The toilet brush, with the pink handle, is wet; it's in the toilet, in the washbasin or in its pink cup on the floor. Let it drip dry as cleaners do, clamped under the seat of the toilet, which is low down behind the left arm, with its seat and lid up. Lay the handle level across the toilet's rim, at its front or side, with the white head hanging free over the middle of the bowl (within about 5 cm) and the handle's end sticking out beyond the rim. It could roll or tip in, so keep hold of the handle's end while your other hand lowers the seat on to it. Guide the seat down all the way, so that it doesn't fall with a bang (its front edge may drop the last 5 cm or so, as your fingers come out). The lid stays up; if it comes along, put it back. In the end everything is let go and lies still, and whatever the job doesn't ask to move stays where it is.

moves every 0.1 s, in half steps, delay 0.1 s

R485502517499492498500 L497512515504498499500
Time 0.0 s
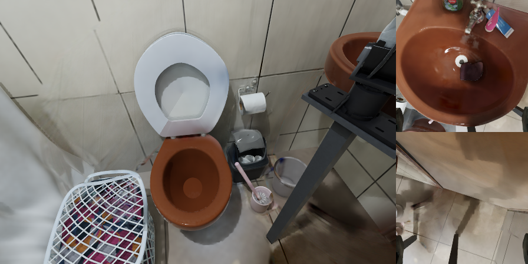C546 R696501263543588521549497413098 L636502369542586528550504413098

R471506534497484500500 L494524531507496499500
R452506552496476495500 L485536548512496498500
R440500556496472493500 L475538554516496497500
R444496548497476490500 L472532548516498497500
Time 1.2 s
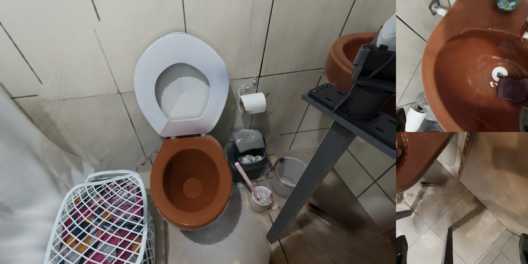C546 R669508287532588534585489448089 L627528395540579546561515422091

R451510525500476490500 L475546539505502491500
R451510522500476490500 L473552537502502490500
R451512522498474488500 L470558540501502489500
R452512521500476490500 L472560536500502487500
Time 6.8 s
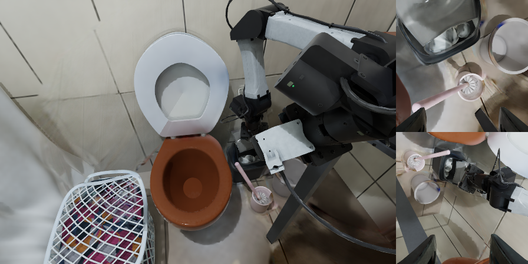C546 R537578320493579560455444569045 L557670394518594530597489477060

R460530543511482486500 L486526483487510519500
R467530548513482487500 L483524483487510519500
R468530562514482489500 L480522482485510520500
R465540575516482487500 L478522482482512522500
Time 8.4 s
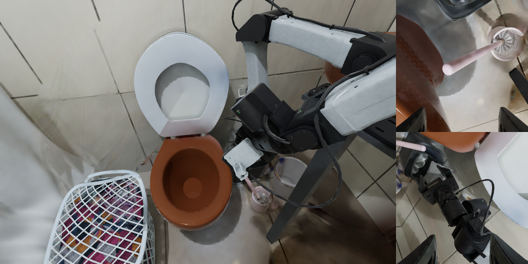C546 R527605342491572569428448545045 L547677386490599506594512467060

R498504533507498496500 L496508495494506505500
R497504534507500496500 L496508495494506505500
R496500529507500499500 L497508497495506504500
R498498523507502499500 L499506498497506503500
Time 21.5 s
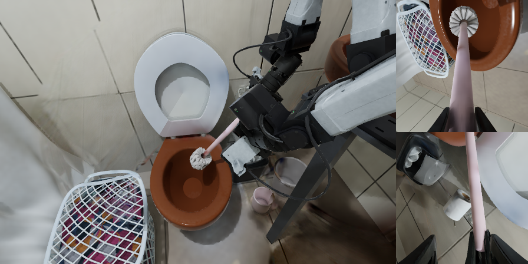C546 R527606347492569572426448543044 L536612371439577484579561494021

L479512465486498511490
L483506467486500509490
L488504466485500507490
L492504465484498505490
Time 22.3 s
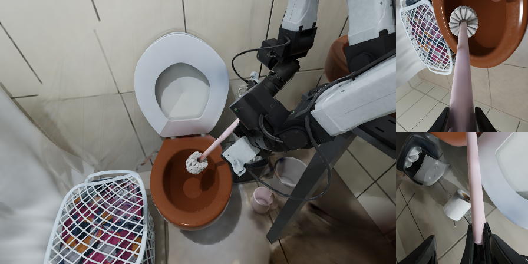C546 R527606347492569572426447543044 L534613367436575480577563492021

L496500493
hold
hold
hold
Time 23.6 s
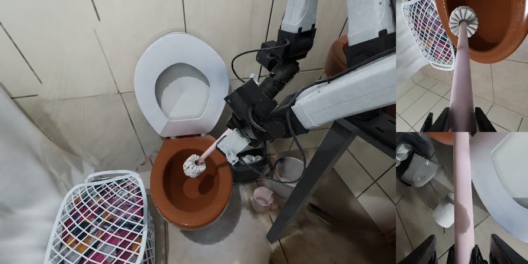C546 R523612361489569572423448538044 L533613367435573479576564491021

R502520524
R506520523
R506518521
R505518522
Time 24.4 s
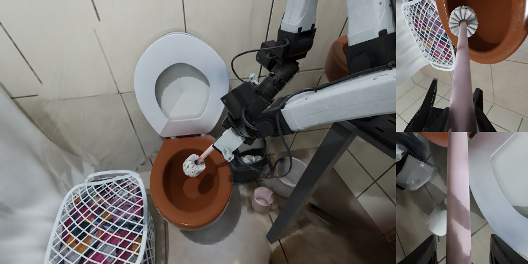C546 R521617366488569572422449536044 L533613367435573479576564491021

R510516515
R512514511497500497460
R511510507497500497460
R508504506499500498480
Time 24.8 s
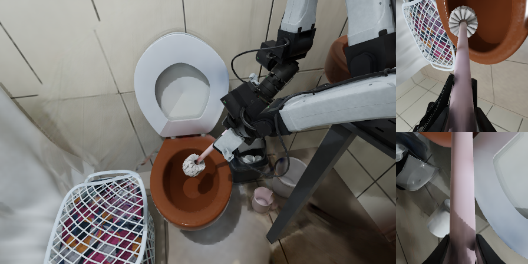C546 R522619368489569572422449537020 L533613367435573479576564491021

R508502506499500498481
R507502505499500498481
R507502505499500498481
R508502506
R507500505
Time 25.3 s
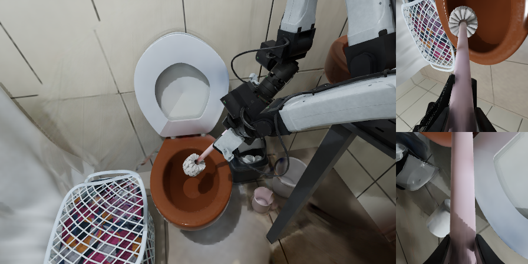C546 R522619368489569572422449537020 L533613367436574479576564491021

R507500505
R507500505
R507500505
R507500505 L502498496
R505500503
R505500503
R505500503
R505500503
R505500503
R505500503
R505500503 L499498498500500503515
R504500502 L497498500500500503515
R503498503 L499498498500500503513
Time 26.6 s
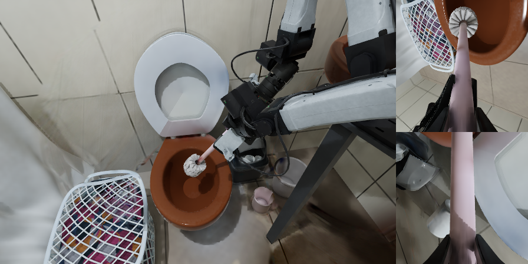C546 R522620368488570570420451536020 L534614367436574479577563490034

R499496498
R499496498503506503490
R500496500503506503490
R500496500503506503490 L511484507
R500498500503506503490 L521468514
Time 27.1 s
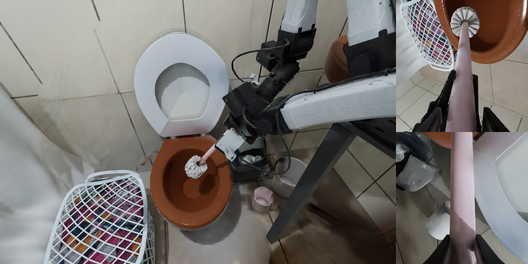C546 R522620368488570570420451536020 L534613366436574478577563490034

L530446527506496501500
L530432550517492502500
R493500495 L523440566527490504500
R491510486497502505490 L500448588537480504500
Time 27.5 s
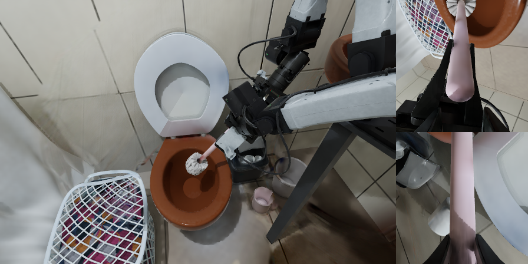C546 R523619369490569572422450538020 L540604365436572473577563487034

R492520478493506511490 L482454595540468498500
R492520478492504509490 L481466585537474495500
R492536465489510514490 L473470587543470493500
R490546456485516523490 L468468581541466490500
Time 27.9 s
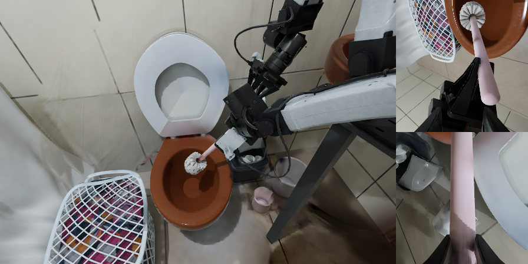C546 R524621368491570571427447542020 L537599375438574473576565504034

R493544459487514519490 L476474571535472489500
R488550450485516523490 L470468581541472490500
R483556441482520528490 L468464581541468487500
R481552446482514522490 L471468572538474490500
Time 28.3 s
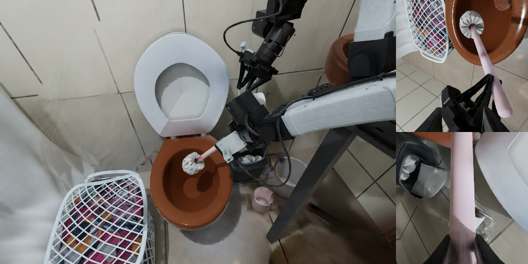C546 R526626365492572569439442554020 L531595383444578472575562523034

R480556441482516525490 L469464579542472492500
R485564437480520529490 L468460578541470487500
R486554445483514524490 L470464571538476490500
R485560440480516526490 L465462575539472491500
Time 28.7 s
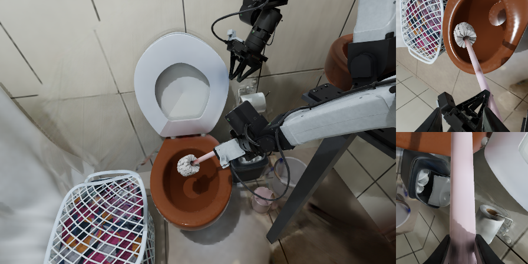C546 R527632360492574566453439563020 L525590393449582476570556544034

R484562436478520530490 L468462572538470487500
R483552444482514525490 L470466568535476489500
R484556439480516526490 L467470571538474490505
R484562433477520529490 L469472566536470484505
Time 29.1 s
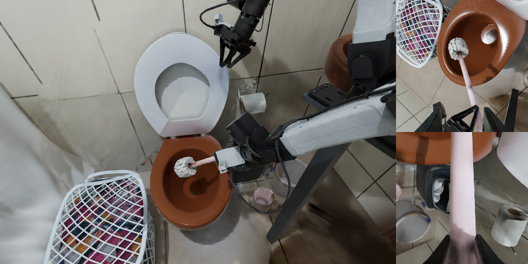C546 R527638356491577563468438571020 L519584400453586480564549559037

R485550443481514524490 L474478560533476486500
R485556437480516526490 L469470566537474488500
R485560435478520530490 L469468569537470485500
R485550443481514524490 L474474563533476486500
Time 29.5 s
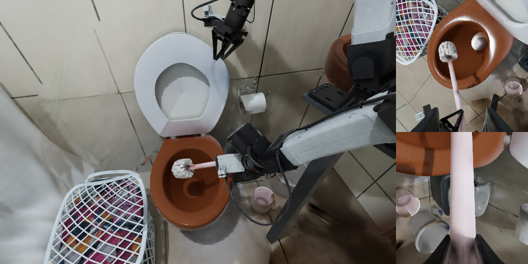C546 R528643351489579561485438577020 L514579407458590484556539573039

R487556436479518525490 L468470565537474488500
R486558432477520529490 L467466568538472487500
R487564423477526535490 L457458577543466486500
R490570418472528536490 L450452582547462485500
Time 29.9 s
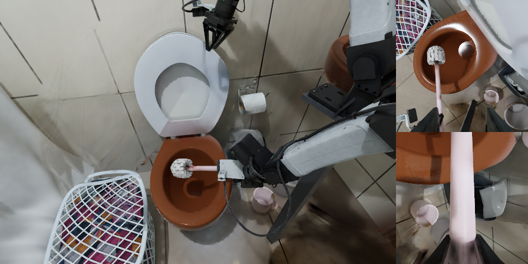C546 R528650345486581557504443582020 L507573415462592491543527586039

R491572417472528536490 L453452582549462484500
R491570419471528537490 L455454581549462484500
R491566419471530537490 L458454578549462484500
R490564418471530537490 L457452577549462484500
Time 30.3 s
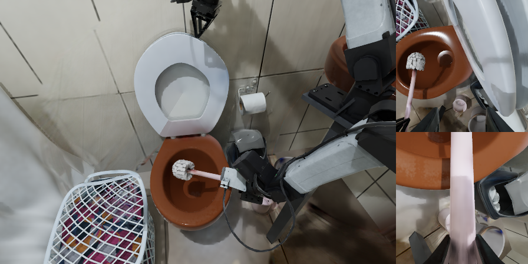C546 R530659337481583553528453584020 L497564425466594502524507597039

R490562418471530537490 L458456573546464483500
R491562417471530537490 L456460569546466483500
R494564417471530537490 L462498554540472486500
R497562420471528534490 L465530539533480486500
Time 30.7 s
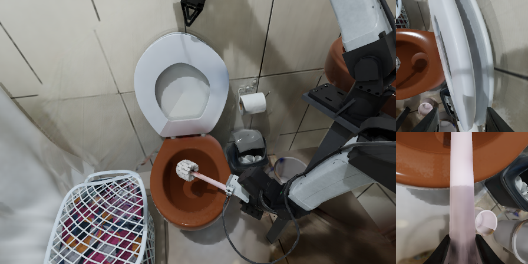C546 R530667329475583549551468580020 L488558434467594512505488599039

R495546434476520525490 L479534528523490487500
R495542440479516522490 L495526519514498489500
R488536448482514522490 L504510520511502491500
R490536446482512520490 L506502521512504493500
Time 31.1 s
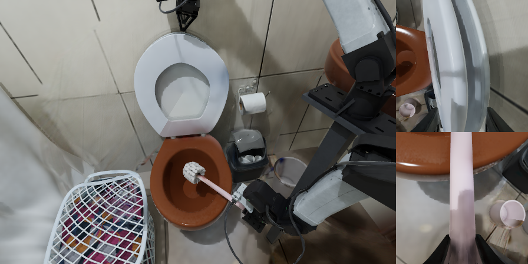C546 R532674323471583547564481574020 L484562435468594515497483599039

R491534451484508515490 L506502521511506494500
R487526459486504514490 L508502519511506494500
R481518467489502514490 L506504513508506494500
R477514472490500513490 L505504509503504495500
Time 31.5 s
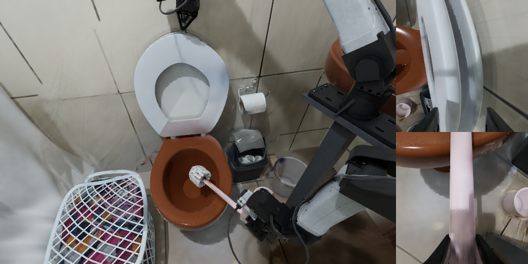C546 R534679319470585544571489570020 L485562436470593519498479598039

R476512473492500512490 L501504504
R473512473494498512490
R471510474494498512490 L496492501
R471508477494496512490 L496488501
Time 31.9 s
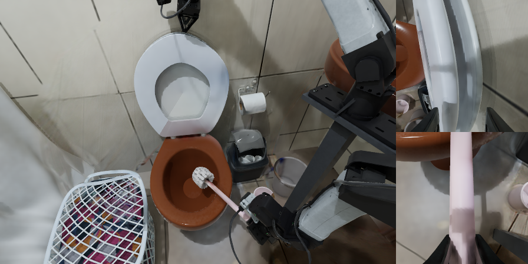C546 R535682317469584544574493567020 L486563437472594519498479598039

R474504480495494509490 L496488501
R476502481495492507490 L496492501
R476502481497492505490 L497492500
R478502482495492504490 L497496500
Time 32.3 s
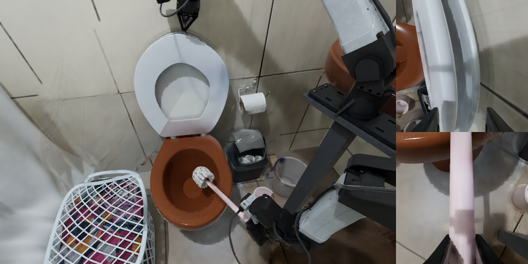C546 R534682317468584543575495566020 L485562437472594520499479598039

R478502482495492504490
R482500484497492503490
R487500490498494501490
R493500495
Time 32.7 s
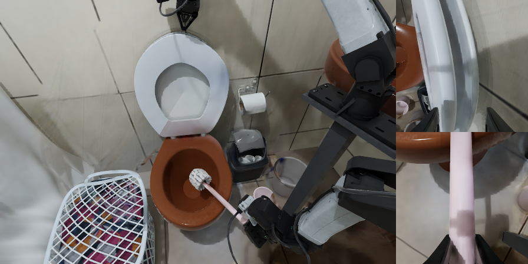C546 R532682315465584541573497568020 L485562437472594520499479598039

hold
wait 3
L497504497
L495508494
L492512491
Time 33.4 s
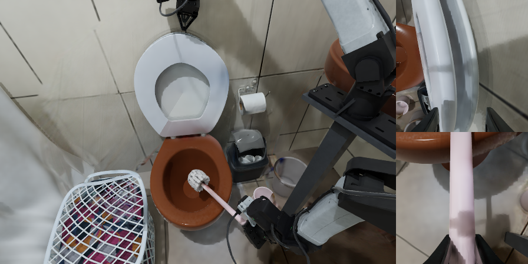C546 R531682315464584541573498568020 L485562437472594520499479598039

L491518489
L493522488
L497528487
L501526489
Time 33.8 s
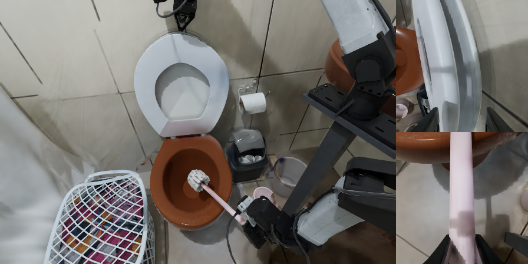C546 R531682315464584541573498569020 L482562436470593521499478598039

L502528490
L504532492
L504536489
L504538489
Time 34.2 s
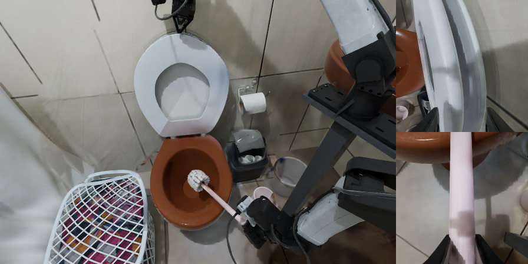C546 R531682315464584541573498569020 L481564435469593521499478597039

L503538487
L502538490
L505538491
L506542492
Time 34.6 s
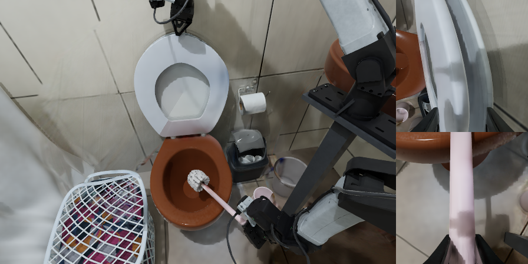C546 R531682315464584541573498569020 L480565434469593521499478597039

L508544494498500494500
L508548494498500494500
L508550491496500493500
L508548491496500493500
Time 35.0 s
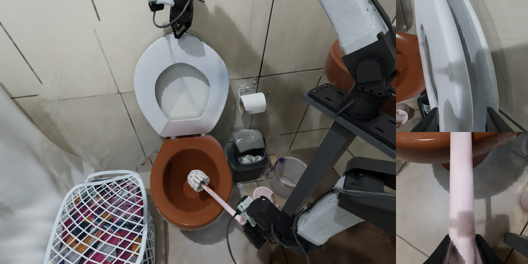C546 R531682315464584541573498569020 L479568434468593521498477597039

L508548491498500494500
L509544492498502494500
L511544491496502493500
L509542492498502494500
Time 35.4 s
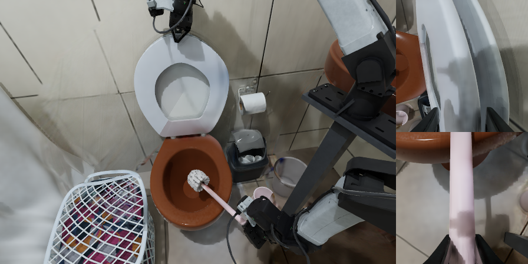C546 R531682315464584541573497569020 L478571433468593521498478597039

L508546494498502494500
L511544494496502493500
L512538493496502493500
L512532496498502494500
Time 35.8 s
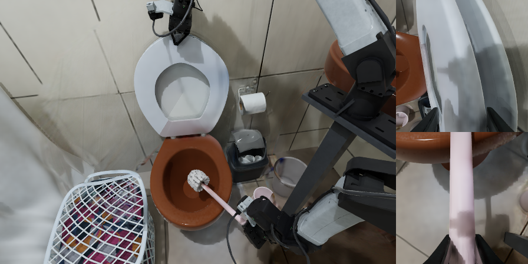C546 R531682315464584541573497569020 L478573433468593521498478597039

L512528496498502494500
L512528496498502494500
L513530494498500494500
L512528496498500494500
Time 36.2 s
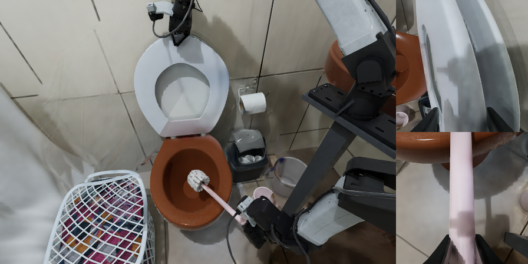C546 R531682315464584541573497569020 L478574433469593521499478597039

L509520495498500494500
L506510498
hold
hold
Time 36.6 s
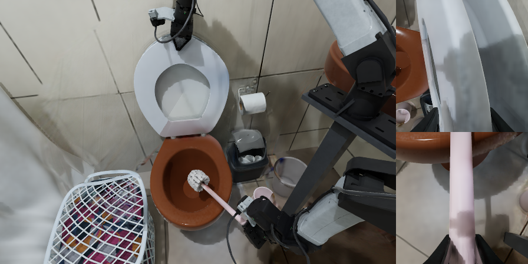C546 R531682315464584541573497569020 L479577432471594520498479598039

L500496500
L500496500
L500496500
L500496500
L500496500
L500496500
L498496501
L498496501
L498496501
L498496501
L498496501
L498496501
L498496501
L498496501
L498496501
R493502504 L502488490499498498500
R484504508 L506482479495494497500
R475506513 L506480467492492496500
R473508511 L501474463494492499500
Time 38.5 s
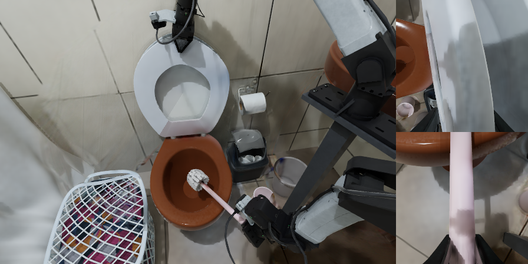C546 R529682316465584541573497569020 L481579429476596515496483598039

R478512508 L496472457497492503500
R483514504 L496470451500494503500
R487514500 L495468447501494504500
R492516496 L495468450504496505500
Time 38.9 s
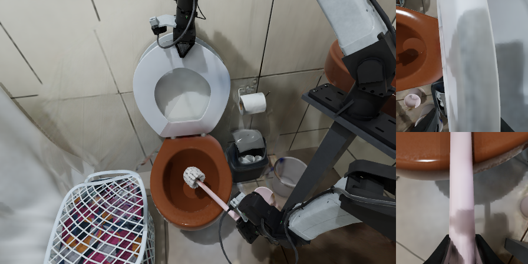C546 R526683319465584542573497568020 L482580421478597511491486599039

R496514493 L498470450507498505500
R500514490 L499474452508500504500
R501514489 L503478446510502502500
R501514489 L503482443511504501500
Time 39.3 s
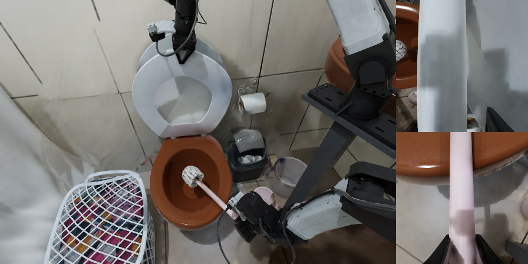C546 R525683319465583542573497568020 L482581410479597511486486598039

R503514487 L506484441514506501494
R503514487 L506488438515508503494
R504512486 L508490437515508503500
R506512488 L508494437515508503500
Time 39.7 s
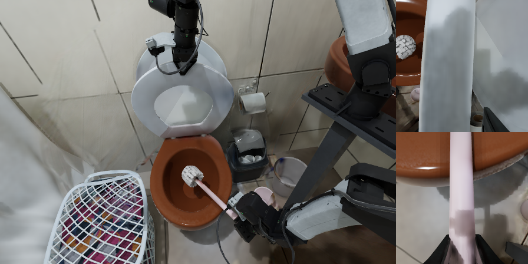C546 R525683319464583543573496568020 L483584397482597515483482597034

R506512488 L504488458514508504500
R506510488 L506492459515510506500
R507510489 L504496458516510507500
R508510491 L505500455515510506500
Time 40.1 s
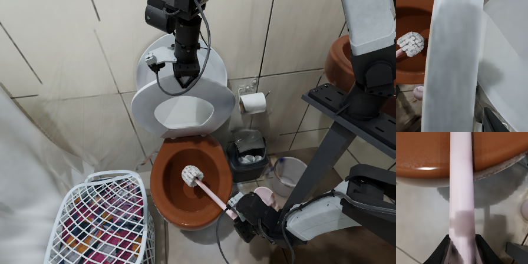C546 R525683319464583543573496568020 L484587386483597520482477596034

R508510491 L505508449514508504500
R508510491 L505510452515510506500
R508510491 L505514449516510507500
R508508491 L503502469513510507500
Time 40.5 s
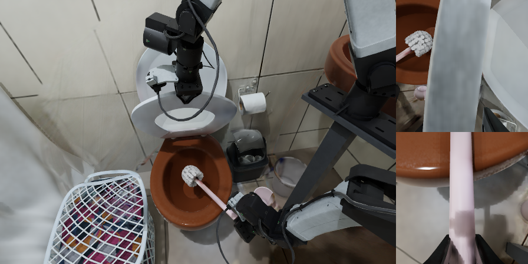C546 R525683319464583543573496568020 L486593373483596524480473594034

R508508491 L504510471512510506507
R506508492 L502520467512512506507
R506508492 L505534455514510504500
R506508492 L506532467510510502500
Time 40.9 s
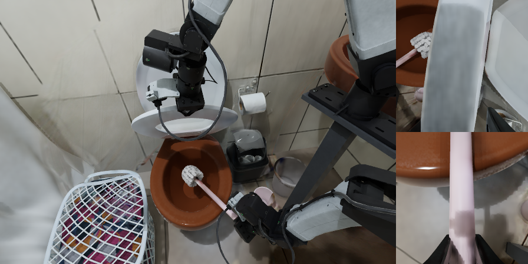C546 R525683319464583543573496568020 L486596365482594528480469593040

R506506492 L512542470510510500500
R506506492 L512546470511512501500
R506506492 L512558461513512500500
R503506495 L513546474513512500500
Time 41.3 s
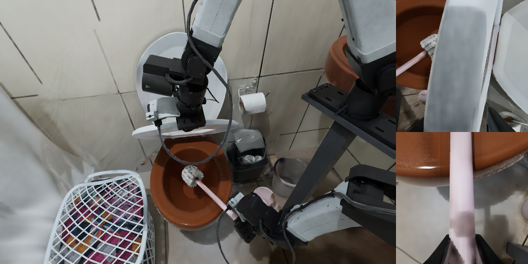C546 R525683319464583543573497568020 L486604355483594530479467592040

R503506495 L512546480513512500508
R503504495 L511550478514512501508
R503504495 L512562470514512501500
R503504495 L509546482513510500500
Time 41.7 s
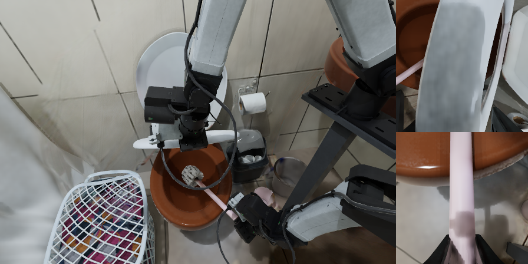C546 R525683319464583543573497568020 L489613347484593532479465591048

R505504496 L503544487514512501505
R503504495 L496548485514512504505
R505504496 L496560480517512505500
R505504496 L495544491515510506500
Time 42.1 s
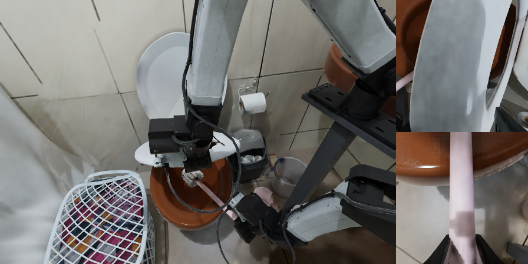C546 R525683319464583543573497568020 L490622340487593535478463590053

R503504497 L495546494515512506505
R503504497 L494552492515512506505
R503504497 L493568485516512507500
R503504497 L493546495516512507500
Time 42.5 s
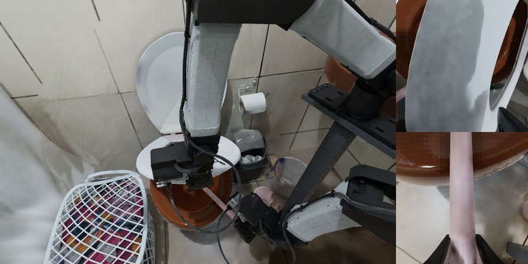C546 R525683319464583543573497568020 L491633334488592538478461589058

R503504497 L493546501516512507506
R503504497 L492554499515512509506
R503504497 L492570494516510507500
R503502497 L490548500515510509500
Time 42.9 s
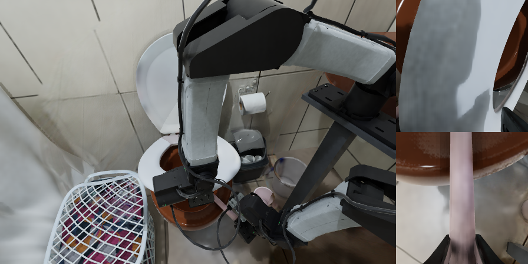C546 R525683319464583543573497568020 L492643330489591541478458588064

R503502497 L491548505515510509507
R503502497 L493556504516510507507
R503504497 L492574499516510507500
R503502497 L493576498518510509500
